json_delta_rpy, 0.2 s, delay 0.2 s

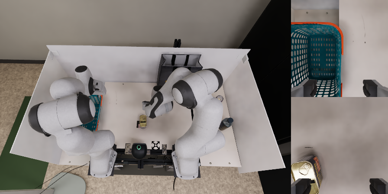R 294 -79 127, -18 2 -98, -14 -99 0, 77. L 370 373 242, -9 0 -100, 0 -100 0, 60. Camera -192 -5 1287, 47 0 -88, 2 -100 1

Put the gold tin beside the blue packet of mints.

{"right": {"position": {"x": -7.6, "y": 16.0, "z": -4.0}, "rotation": {"roll": 0.2, "pitch": 0.2, "yaw": 2.0}, "grip": 1.00}}
